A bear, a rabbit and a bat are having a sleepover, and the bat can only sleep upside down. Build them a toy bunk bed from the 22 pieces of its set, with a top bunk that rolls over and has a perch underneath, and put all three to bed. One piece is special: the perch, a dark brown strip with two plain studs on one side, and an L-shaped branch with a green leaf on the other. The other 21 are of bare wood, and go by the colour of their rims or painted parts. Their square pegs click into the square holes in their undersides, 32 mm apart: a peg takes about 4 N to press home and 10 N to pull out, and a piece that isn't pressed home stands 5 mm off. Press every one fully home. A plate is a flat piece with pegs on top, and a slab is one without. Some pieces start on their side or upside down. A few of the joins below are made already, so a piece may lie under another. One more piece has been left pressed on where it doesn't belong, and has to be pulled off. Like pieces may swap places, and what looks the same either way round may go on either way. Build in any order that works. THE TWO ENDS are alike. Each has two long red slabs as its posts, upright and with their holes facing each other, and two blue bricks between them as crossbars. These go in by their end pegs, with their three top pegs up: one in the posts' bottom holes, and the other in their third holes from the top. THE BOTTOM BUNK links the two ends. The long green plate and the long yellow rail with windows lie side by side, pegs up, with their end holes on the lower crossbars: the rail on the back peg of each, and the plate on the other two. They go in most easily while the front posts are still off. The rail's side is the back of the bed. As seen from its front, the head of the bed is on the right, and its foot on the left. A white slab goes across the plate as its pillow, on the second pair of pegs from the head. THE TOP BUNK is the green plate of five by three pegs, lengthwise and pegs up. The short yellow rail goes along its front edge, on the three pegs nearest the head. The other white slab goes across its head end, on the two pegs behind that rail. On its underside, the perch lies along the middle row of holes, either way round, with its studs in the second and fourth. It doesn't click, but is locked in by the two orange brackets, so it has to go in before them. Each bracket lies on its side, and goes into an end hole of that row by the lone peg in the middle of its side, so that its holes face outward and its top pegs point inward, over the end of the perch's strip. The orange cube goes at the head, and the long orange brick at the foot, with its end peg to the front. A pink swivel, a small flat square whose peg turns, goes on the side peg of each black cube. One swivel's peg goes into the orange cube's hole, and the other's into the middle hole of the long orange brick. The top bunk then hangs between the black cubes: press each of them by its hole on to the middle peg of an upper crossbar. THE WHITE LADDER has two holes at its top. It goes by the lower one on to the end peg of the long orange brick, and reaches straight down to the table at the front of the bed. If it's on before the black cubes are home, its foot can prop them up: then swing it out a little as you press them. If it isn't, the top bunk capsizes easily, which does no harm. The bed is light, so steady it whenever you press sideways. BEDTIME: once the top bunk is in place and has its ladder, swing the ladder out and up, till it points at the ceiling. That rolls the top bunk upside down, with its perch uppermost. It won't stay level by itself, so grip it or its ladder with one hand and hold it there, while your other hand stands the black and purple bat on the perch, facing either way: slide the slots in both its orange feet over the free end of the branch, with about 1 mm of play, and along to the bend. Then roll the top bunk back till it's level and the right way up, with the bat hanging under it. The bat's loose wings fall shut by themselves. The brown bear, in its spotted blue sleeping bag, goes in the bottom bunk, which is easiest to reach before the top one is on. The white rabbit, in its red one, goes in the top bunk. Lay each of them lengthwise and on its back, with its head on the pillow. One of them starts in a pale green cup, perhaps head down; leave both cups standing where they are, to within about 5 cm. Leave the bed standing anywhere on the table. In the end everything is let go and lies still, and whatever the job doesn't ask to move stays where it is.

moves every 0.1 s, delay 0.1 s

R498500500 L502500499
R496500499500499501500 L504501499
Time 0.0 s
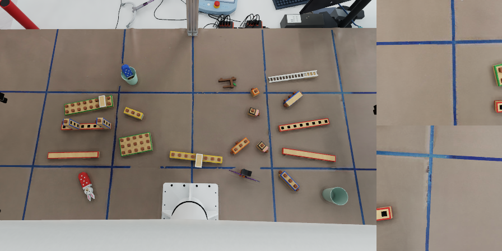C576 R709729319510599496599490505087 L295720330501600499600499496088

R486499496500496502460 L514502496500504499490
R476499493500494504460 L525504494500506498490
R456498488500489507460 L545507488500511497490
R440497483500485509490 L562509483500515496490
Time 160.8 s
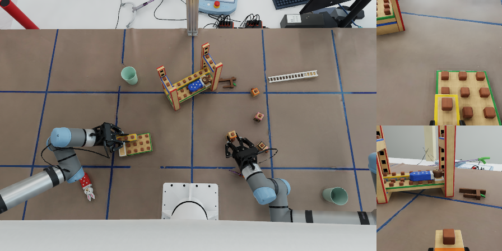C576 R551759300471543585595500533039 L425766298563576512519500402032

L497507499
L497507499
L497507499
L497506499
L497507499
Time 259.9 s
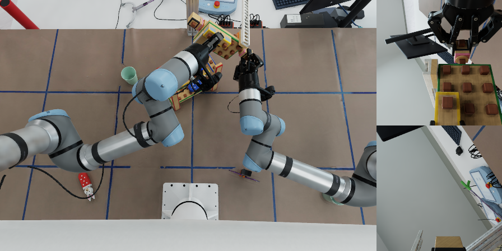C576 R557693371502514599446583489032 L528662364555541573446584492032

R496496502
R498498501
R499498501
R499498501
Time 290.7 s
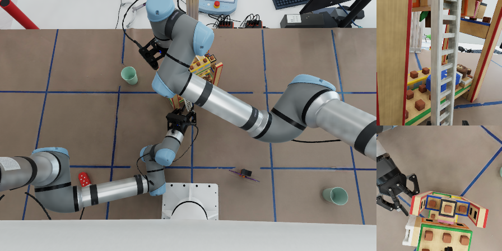C576 R488699360502600501437501577000 L501758338533539586594485470040

R592491562500515501500
R592497559499514502500
R584510547499511502500
R575521535500508502500
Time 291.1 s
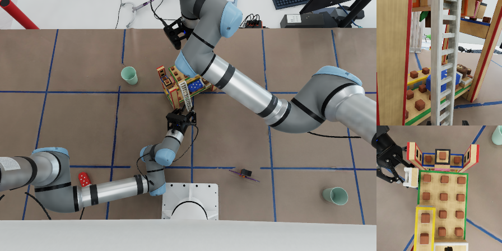C576 R510697374502600501447501585000 L501758338533539586594485470040

R555535518500505502500
R536545505
R521548499
R511547496
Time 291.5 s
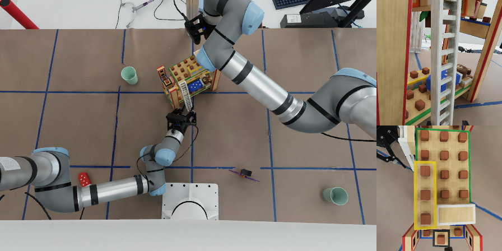C576 R524704380501600501451500587000 L501758338533539586594485470040

R505541495
R503534496
R503527497
R503521498499500499500
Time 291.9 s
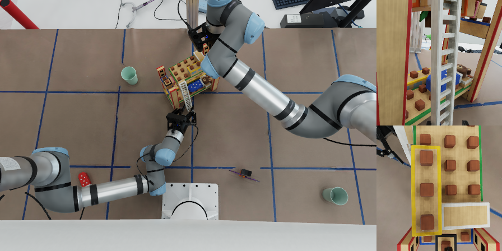C576 R526713379500600501452499587000 L501758338533539586594485470040

R502516498
R502511499
R501509498
R502507498
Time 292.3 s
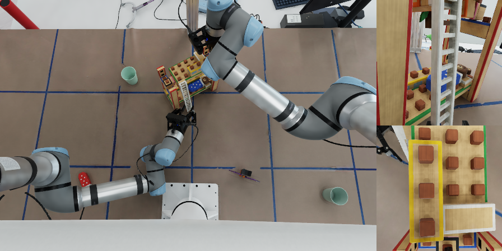C576 R526717379500600501451500587000 L501758338533539586594485470040

R501505499
R501505499
R501505498
R502505498
R502505498
R502505498
R502505498
R502505498
R502505498
R502505498
R502505498
R501500499
R500495499
R500494499
R500493500
R499492501
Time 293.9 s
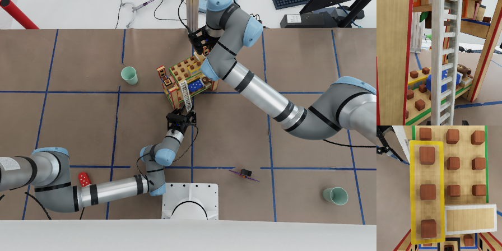C576 R526717379501600500452500587000 L501758338533539586594485470040

R499491501
R500487501
R500483501
R502473499501500501540
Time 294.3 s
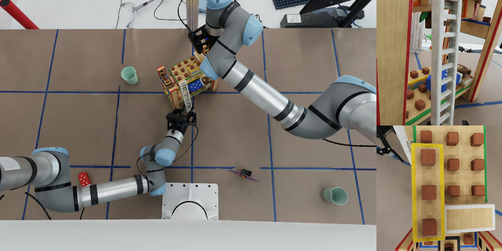C576 R526715379501600500452501588000 L501758338533539586594485470040

R504465498501500501540
R516464485502497501540 L500500499500500499490
R527466473504494501540 L500499498499500498490
R540478454505490501533 L502496495497502497490
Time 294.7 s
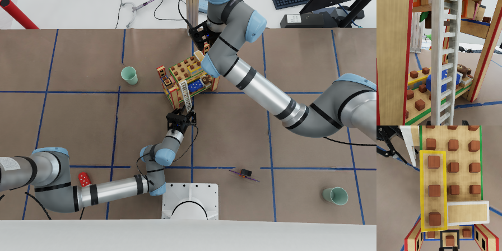C576 R527708377500600501451500587021 L501758338533539586594485470040

R551491438507487500517 L503494492495504496490
R556504423507485500507 L505490488492507493500
R557515411507483499507 L506487486490510491500
R555522404507483498500 L507482484488514487500
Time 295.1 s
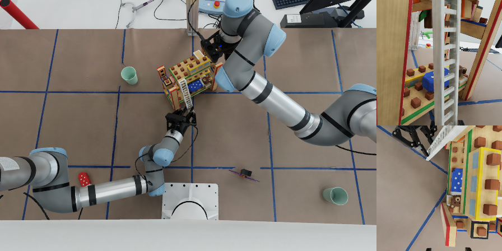C576 R538705364500600506443495582045 L502757335537541583593480468030

R553527400507483498500 L508479482486517484500
R550530397507483497500 L509476480486521481494
R547533395506483497500 L509473480486523479494
R543535394506483497500 L510470480486526476490
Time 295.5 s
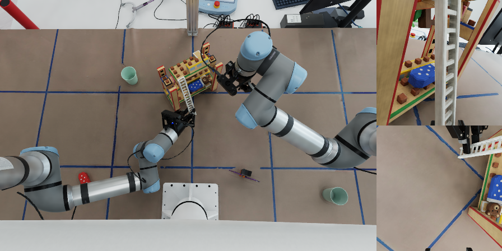C576 R551712341500599512432492573046 L504753331553544572584465459030

R540536394506483496500 L509467480486527473490
R536537394506483495500 L509462480485527470491
R532538393506483495500 L507460481485526468493
R528539393506483494500 L506454482482523466493
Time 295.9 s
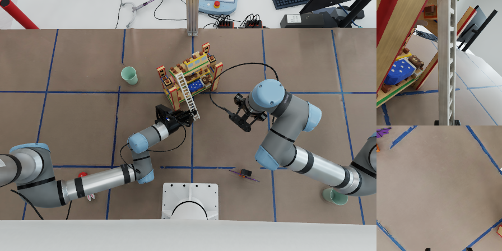C576 R560721315502599517422491561046 L507745326576537553564442449020

R524540393506484494500 L506449484480520465495
R519542393507484493500 L505443487475514467500
R515543394507484492500 L503439491471510468500
R509543399507485491500 L500436496467506471500
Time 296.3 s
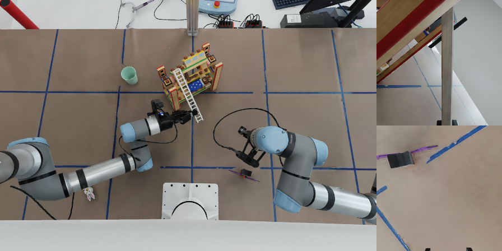C576 R566731289505597522414493550046 L509733322592520534535419452015

R504542403508485491500 L498434501464503474500
R499536419507487492500 L495434507462502475500
R497530432506489492500 L493432512461501476500
R496521453505492494500 L489434518460501477500
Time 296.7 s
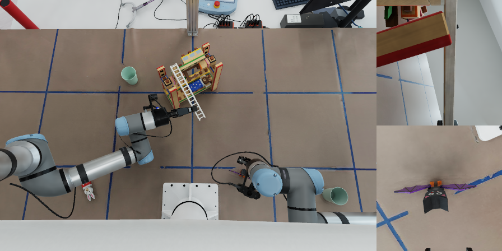C576 R567742266509595529408497539046 L509718322596507527513403478014

R496514468503495496500 L487436523460500477500
R498509482502497497500 L483439529460500477500
R498505490 L481442533460500477500
R499503495 L478446538460500477500
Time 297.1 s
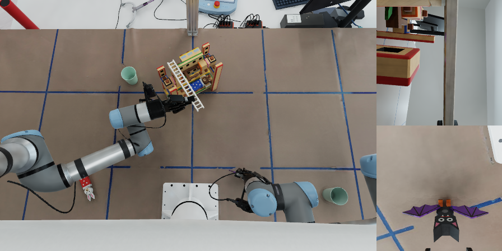C576 R566746257511594532406499534046 L506702327597497526494401512014

R500502497 L476450542460500477500
L473456547460500477500
L471461550460500477500
L469468554460500477500
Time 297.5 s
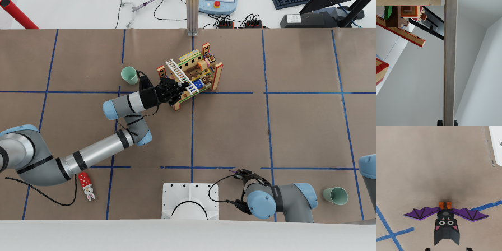C576 R566746256511594533406500533046 L501690336595488528476413544014

L468472556460500477500
L467480558460500477500
L466485559460500477500
L465492560460500477500
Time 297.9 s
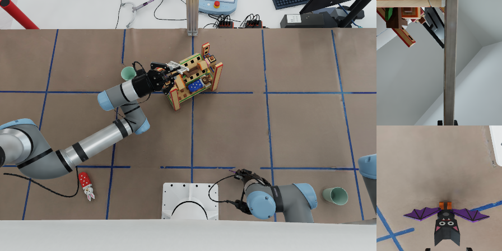C576 R566746255511594533406500533046 L494683349592481534462439569014

L465498559461500477500
L468503555463500479500
L470507551466499480500
L476508542472499484500
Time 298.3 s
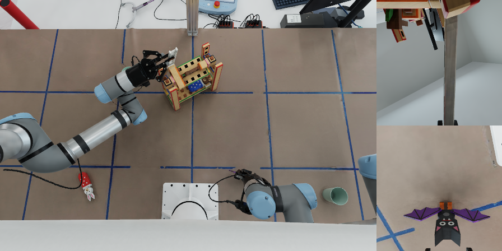C576 R566746255512594533406500533046 L486683363588476541454472584014

L480508534478499487500
L486507524485500491500
L489505516490500494500
L493503510494500496500
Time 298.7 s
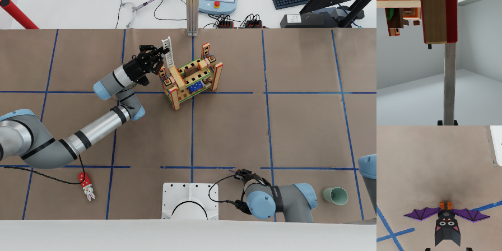C576 R566746255512594533406500533046 L481685371585475546451495587014

L496501506497500498500
L497500504498500499486
L498499503499499499486
L499499503499499500486
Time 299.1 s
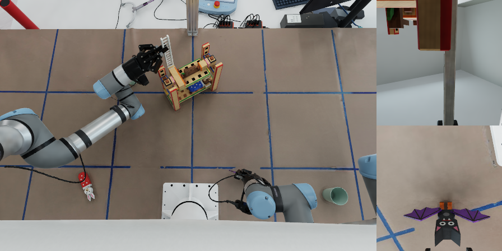C576 R566746255512594533406500533046 L480685373585475547452500587014

L499499503
L499499502500500500489
L499499501500500500489
L498499501500500500489
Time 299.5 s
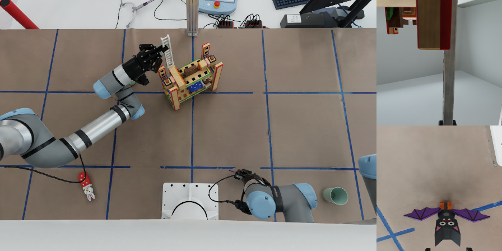C576 R566746255511594533406500533046 L480685373585475547451500587011

L498499501
L498499501
L498499502
L498499502
L498499502
L498499502
L498499502
L498499501
L499500501
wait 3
R500502500
R500503500
R499511499
R500519498
R500529499
R501537500
R503540504
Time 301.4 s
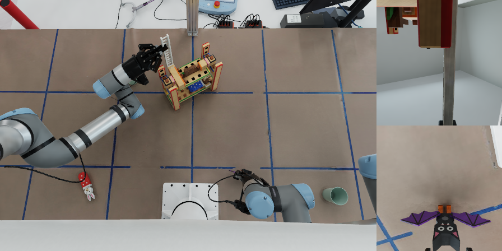C576 R565750255511594533406500533046 L480685373585475547451500587011

R504540507
R505535508
R505530508
R504522506
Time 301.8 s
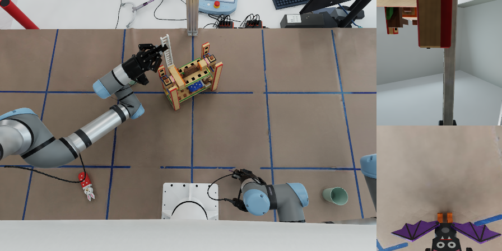C576 R566759256511594533406500533046 L480685373585475547451500587011

R503516505
R503511503
R502507502
R502504501500500500460
